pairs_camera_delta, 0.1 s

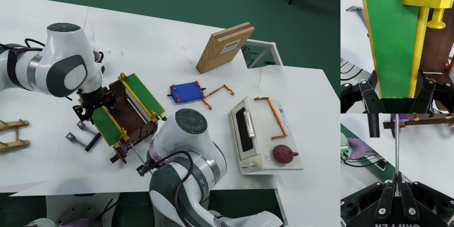R -79 193 620, -36 52 77, 70 -40 60, 7. L -265 15 665, -5 63 77, 75 -49 45, 72. Camera 868, 19 -42 -89

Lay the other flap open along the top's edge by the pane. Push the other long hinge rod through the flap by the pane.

R: position x=-6 y=-6 z=+1 rotation rx=-0.7 ry=+0.2 rz=-0.3 grip=-7 | L: position x=+0 y=+0 z=+0 grip=-40
